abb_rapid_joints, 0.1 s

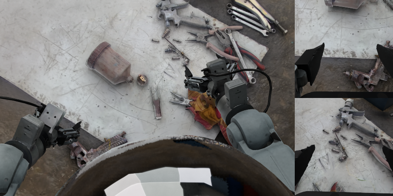R joints -83 73 21 94 13 -13 2, 415 -212 152, 80 13 -59, 14 -99 -2, 92. L joints 81 -50 -12 -109 -13 36 17, 329 173 182, 43 -36 -83, -67 -74 -2, 73. Camera 114 3 1249, 20 -4 -98, -20 -98 0
T_ROB_R: MoveAbsJ [-82.7,73.4,20.6,93.7,13.5,-12.6,1.6], vmax, fine, tool0;
T_ROB_R: g_MoveTo 92.2;
T_ROB_L: MoveAbsJ [80.6,-49.9,-12.5,-109.1,-12.6,36.5,17.1], vmax, fine, tool0;
T_ROB_L: g_MoveTo 73.5;

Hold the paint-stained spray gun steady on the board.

T_ROB_L: MoveAbsJ [76.4,-46.8,-6.4,-106.7,-11.6,37.3,20.8], vmax, fine, tool0;
T_ROB_L: g_MoveTo 68.9;
